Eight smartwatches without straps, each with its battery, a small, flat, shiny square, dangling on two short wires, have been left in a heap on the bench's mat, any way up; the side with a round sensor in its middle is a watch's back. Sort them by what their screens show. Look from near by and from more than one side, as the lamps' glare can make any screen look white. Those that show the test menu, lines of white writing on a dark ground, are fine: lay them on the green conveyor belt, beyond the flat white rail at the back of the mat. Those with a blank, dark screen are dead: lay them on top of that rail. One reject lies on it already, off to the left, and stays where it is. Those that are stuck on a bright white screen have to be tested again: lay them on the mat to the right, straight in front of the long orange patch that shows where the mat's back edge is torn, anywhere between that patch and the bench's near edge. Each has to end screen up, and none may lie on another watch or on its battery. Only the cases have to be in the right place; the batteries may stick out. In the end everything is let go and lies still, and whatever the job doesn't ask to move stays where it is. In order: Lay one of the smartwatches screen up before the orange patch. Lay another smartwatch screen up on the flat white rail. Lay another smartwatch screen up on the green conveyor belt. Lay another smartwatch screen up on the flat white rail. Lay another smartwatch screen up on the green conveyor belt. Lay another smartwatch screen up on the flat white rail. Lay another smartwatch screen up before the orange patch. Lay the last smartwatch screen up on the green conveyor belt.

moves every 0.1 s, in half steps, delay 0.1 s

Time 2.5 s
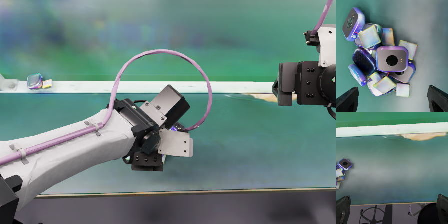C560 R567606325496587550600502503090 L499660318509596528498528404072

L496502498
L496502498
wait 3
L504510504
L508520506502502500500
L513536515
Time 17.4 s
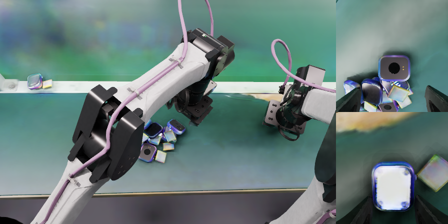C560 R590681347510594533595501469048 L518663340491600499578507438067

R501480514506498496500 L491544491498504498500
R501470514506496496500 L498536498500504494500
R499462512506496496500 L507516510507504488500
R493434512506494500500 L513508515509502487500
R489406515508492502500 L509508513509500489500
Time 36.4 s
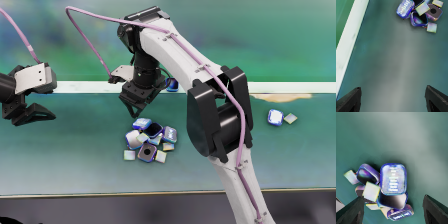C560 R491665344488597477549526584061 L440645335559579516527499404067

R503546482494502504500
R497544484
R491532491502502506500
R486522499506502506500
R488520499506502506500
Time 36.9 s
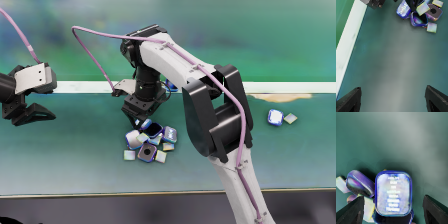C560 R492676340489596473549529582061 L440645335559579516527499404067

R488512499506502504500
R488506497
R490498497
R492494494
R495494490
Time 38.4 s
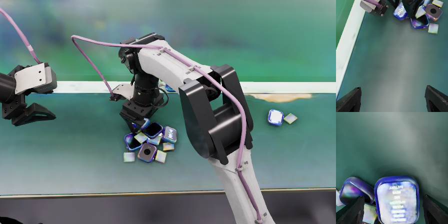C560 R490679340487596475549528582061 L440645335559579516527499404067

R502496502
hold
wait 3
R498502506
R493502510
R493502510
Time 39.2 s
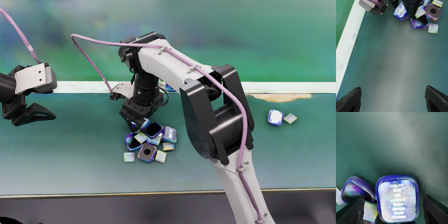C560 R490678340486596476549528583061 L440645335559579516527499404067

R496506506
R502516498
R504518496494500498500
R502518496494500498500
R502518496494500498500
R502518496494500498471
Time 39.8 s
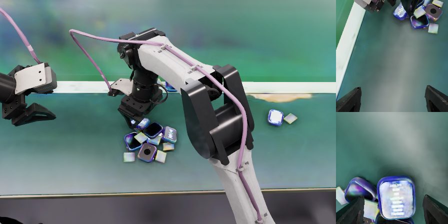C560 R489676342485596477549527583061 L440645335559579516527499404067

R502518498496500498471
R502514498496500498485
R502510498
R502510498
R502510498
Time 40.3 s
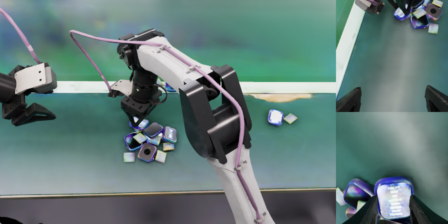C560 R489678341486596475549529583033 L440645335559579516527499404067

R502500500
R502490500
R504462502
R504434502
R504420502
R504418498
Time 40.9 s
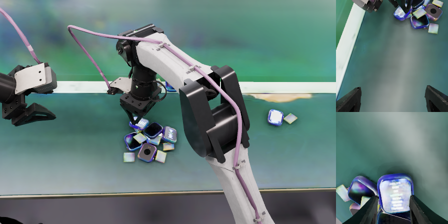C560 R488674342486596475549529582033 L440645335559579516527499404067

R509444491
R511464489
R511480491
R506482494
R504482498
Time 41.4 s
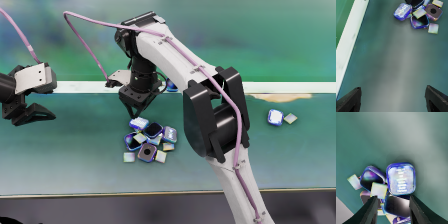C560 R489667342486596474549529582033 L440645335559579516527499404067

R504482500
R502484502
R502484502
R500484504
R500484504
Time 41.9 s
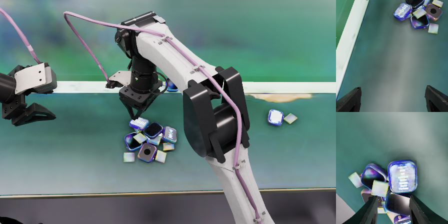C560 R489667341487595473549530582033 L440645335559579516527499404067

R500486504
R500486504
R500488504
R498492504
hold
hold
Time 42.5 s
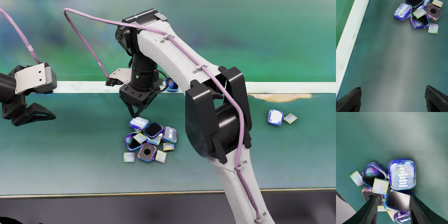C560 R489665342486596475548529583033 L440645335559579516527499404067

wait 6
R502504498
R502504498
R502504498
R502512498504498500509
R502520498510496501509
R502536498520492501516
R498540506532488506511
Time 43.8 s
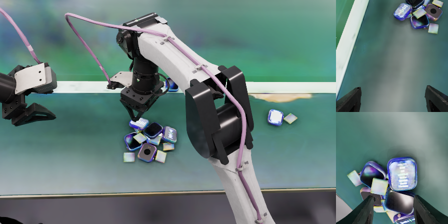C560 R491668340488596474549529583044 L440645335559579516527499404067

R491540517534488508510
R479536523531490510500
R470534526525492510500
R475534518518494507500
R477528515512496507500
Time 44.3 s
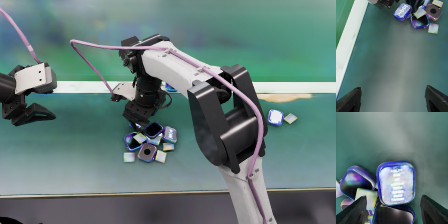C560 R492676340487598484545520587056 L440645335559579516527499404067

R479528511510496505500
R484528505506496502500
R488528499
R490526497
R494526496
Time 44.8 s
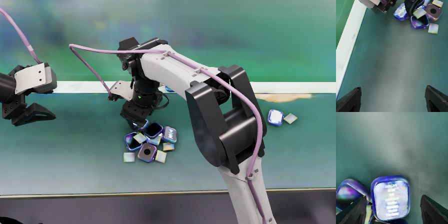C560 R490678342485598489544517588056 L440645335559579516527499404067

R496526494
R497526492
R497526492
R497522492
R498516496
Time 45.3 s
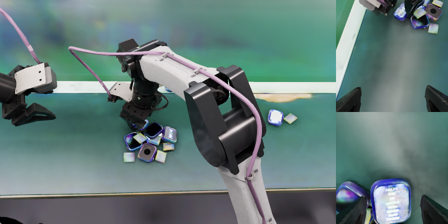C560 R489679342485598489543516589056 L440645335559579516527499404067

R500510498
R502506500
R502506498
R502504498
hold
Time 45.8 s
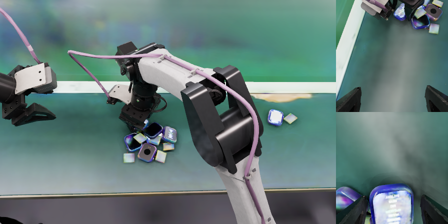C560 R489681342485598489542516589056 L440645335559579516527499404067

hold
hold
R502500498498502500476
R500500498498502500476
R500498498498502500487
R500498500500502500492
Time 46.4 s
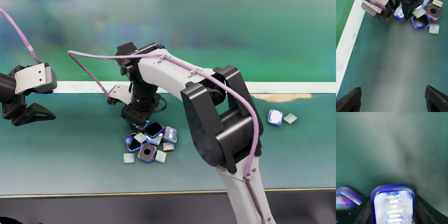C560 R489681342485598489542516589040 L440645335559579516527499404067

R500498500500502500492
R500498500500500500492
R502488500
R502478500
R504446500
R504416502
R502400506
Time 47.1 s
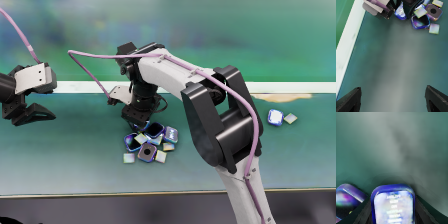C560 R489680341486598487543517589040 L440645335559579516527499404067

R500396508
R502418504
R504434502
R502448504506500504490
R500452508508500506490
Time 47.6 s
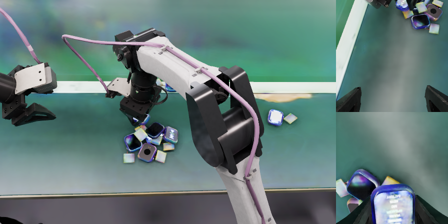C560 R490672340488598485543519588040 L440645335559579516527499404067

R495452512510500507490
R495452514510500507490
R493456514510500507490
R495470510508500504490
R498490504
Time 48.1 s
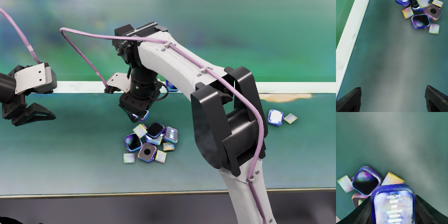C560 R489666341486598488543517589040 L440645335559579516527499404067

hold
R502508500
R502508500
R502508500
R502508500
R500508500
R500508500
R500508500
R500508500
R500506500
R500506500
R500506500
R500506500
R500506500
R500504500
hold
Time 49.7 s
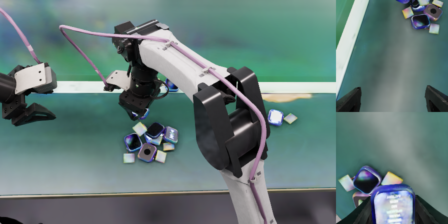C560 R489666341486598489542516589040 L440645335559579516527499404067

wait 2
R511500515504510500490
R522500529506520500490
R550500565514544499490
R578498597522568497490
R602498627528586496490
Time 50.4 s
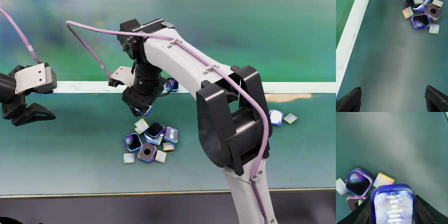C560 R493666347485599493551514585040 L440645335559579516527499404067

R613492645536598496490
R613490655538596496490
R610494659538592498490
R608502663536584498490
R610510661532580498490
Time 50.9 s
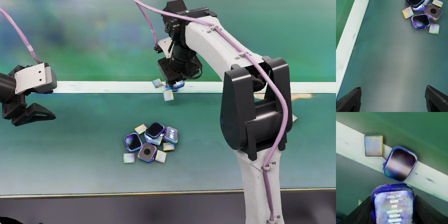C560 R516667373492598517589499545040 L440645335559579516527499404067

R600520638528570498490
R585524614524560498490
R556534570516542497490
R531538546512528497490
R510538525508516499490
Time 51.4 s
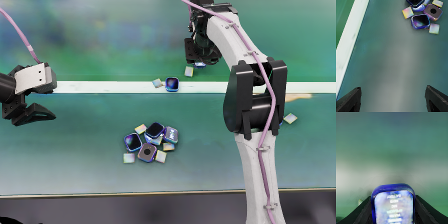C560 R535675396503595531599494509040 L440645335559579516527499404067

R503532520510510501490
R501524518510508501490
R501520514508506500490
R501506516508506500490
R501502514508506499490
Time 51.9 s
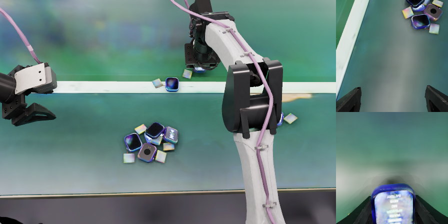C560 R535680397504595531600494506040 L440645335559579516527499404067

R501504510506506498490
R501504508506506498490
R501504508504506498490
R502504506504504500490
R500502506
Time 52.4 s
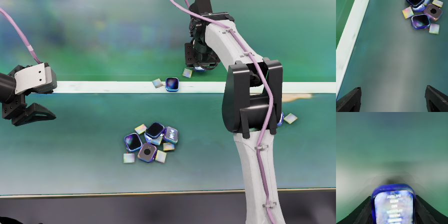C560 R536680398505594533600493505040 L440645335559579516527499404067

R500502504
hold
R500496502
R500496500
hold
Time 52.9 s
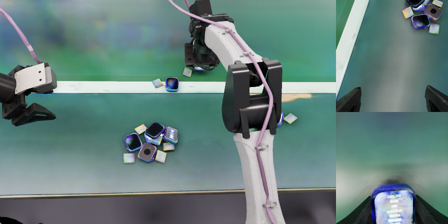C560 R536681399505594534600493503040 L440645335559579516527499404067

hold
hold
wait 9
R498496502500500500515
R498496504500500500515
R498494506500500500511
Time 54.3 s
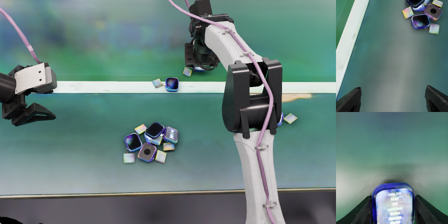C560 R536681399505594534600493503048 L440645335559579516527499404067

R497494510
R497484510
R496478508
R498464498
R500444492
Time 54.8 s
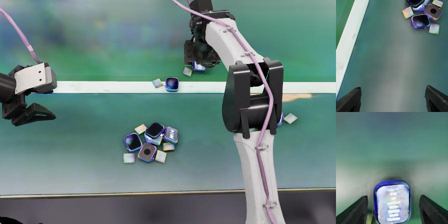C560 R536678399506594534600493503054 L440645335559579516527499404067

R497424484500498500500
R494406476502496502500
R479396455502486504500
R462400432500474506500
R438424398492456507506
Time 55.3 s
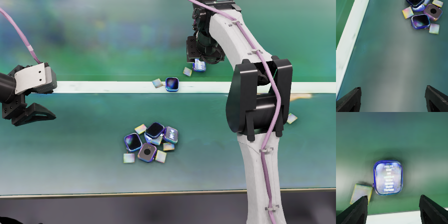C560 R536668392506595531600492505054 L440645335559579516527499404067

R417446379487444511506
R404472362483434513506
R399482357483430515500
R399494359483426517500
R399502359483426517500
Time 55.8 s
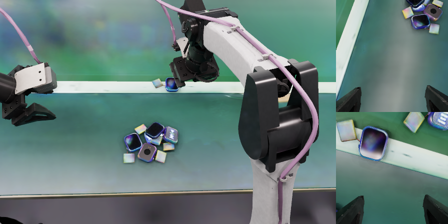C560 R523662363494598516592499539062 L440645335559579516527499404067

R404510368485430517500
R410514376485436517500
R430508409489450515500
R446502440493464516500
R466494474499478514500
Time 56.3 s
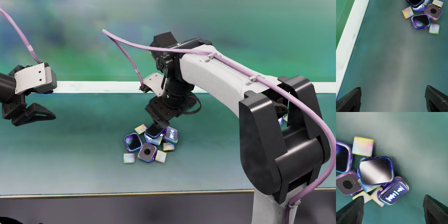C560 R508666337486599499570510571062 L440645335559579516527499404067

R476490493501488512500
R480486501501492510500
R482486501501494508500
R484486501501494508500
R484486501501496508500
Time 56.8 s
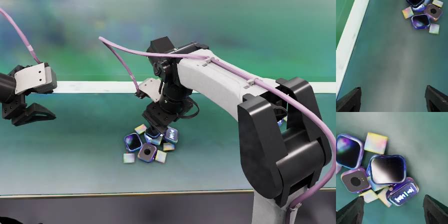C560 R506666335484599498566513574062 L440645335559579516527499404067

R486486501502496506500
R488488503502498506500
R492492505
R496494506
R498496506
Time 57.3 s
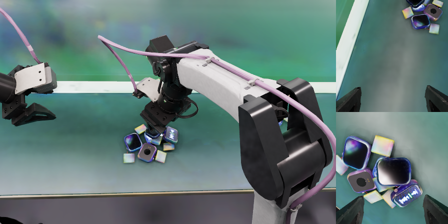C560 R504665334481598497564515576062 L440645335559579516527499404067

R500498504
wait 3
R498510500500496496500
R496520500500492492500
R490538499499488488500
R488556499497484484500
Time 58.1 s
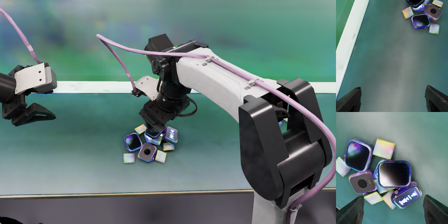C560 R503664335480598498562514577062 L440645335559579516527499404067

R494570498495488484500
R502574496495492486500
R506566498497496490500
R506564498499498492500
R508562493495498490500
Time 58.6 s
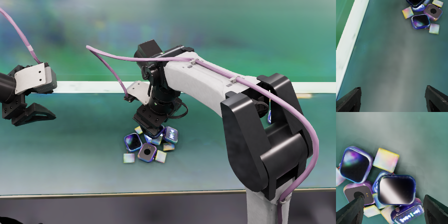C560 R500671336483598498558512581062 L440645335559579516527499404067

R509560489495500490500
R511550487493500490500
R513542487493500490500
R515540485493500490500
R515538485493500490500
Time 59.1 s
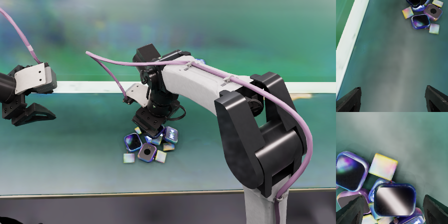C560 R499674337483599499558511581062 L440645335559579516527499404067

R515538485493500490500
R515538485493500490500
R513534485493500492500
R511522489494500494500
R504506496
hold
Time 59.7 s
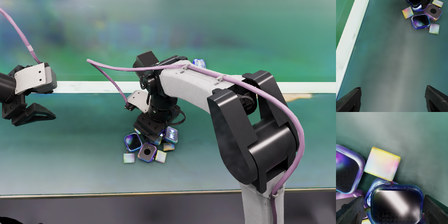C560 R501679335487599495558512581062 L440645335559579516527499404067

hold
hold
R500498500500500500480
R500498500500500500480
R500498500500500500489
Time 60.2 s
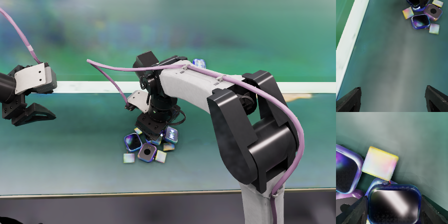C560 R501679335487599495558511581051 L440645335559579516527499404067

R500498500500500500492
R500498500500500500492
R500498500500500500492
R500490500
R500480500
R502452500
R502422502
R500412504
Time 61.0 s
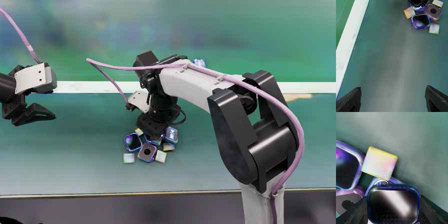C560 R501677334488599494558512581050 L440645335559579516527499404067

R500408504
R502430500
R504454498
R504470498
R502474500
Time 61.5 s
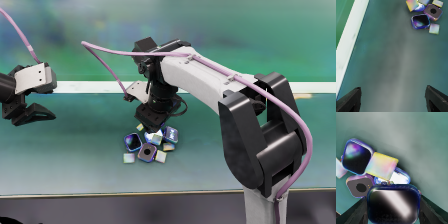C560 R501668334488599494558512581050 L440645335559579516527499404067

R500474504506500504490
R498474506506500504490
R498476506506500504490
R500482506
R500490506
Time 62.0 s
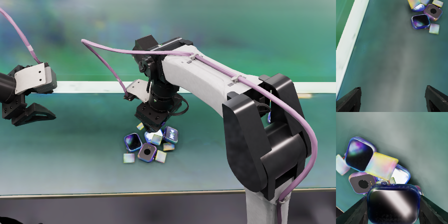C560 R501666334488599495558512581050 L440645335559579516527499404067

R500496504
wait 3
R513500513504508500490
R525500524506516498490
R557500550512538499490
R587504576518556497490
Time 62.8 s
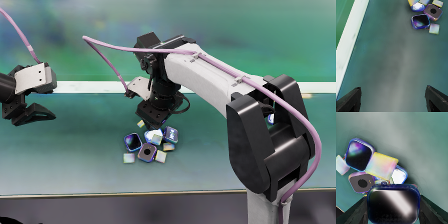C560 R502664336487599497560510580050 L440645335559579516527499404067

R618508598522574495490
R633512611526582494490
R635518617526580494490
R635522619526576496490
R631530618524570496490
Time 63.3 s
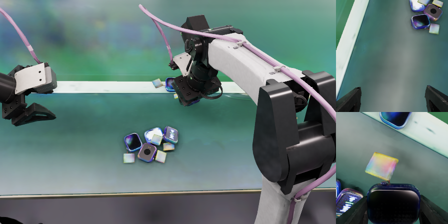C560 R527663355492598516589499546050 L440645335559579516527499404067

R629538622522566495490
R607552609518556495490
R589560590516546497490
R552568559510532499490
R530574540508520499490
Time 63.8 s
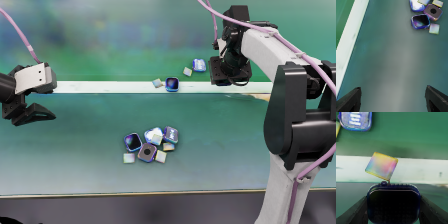C560 R551668374503596528599494510050 L440645335559579516527499404067

R508570527506512498490
R505566518504508498490
R503562508500506500490
R504560502
R504554500498506500490
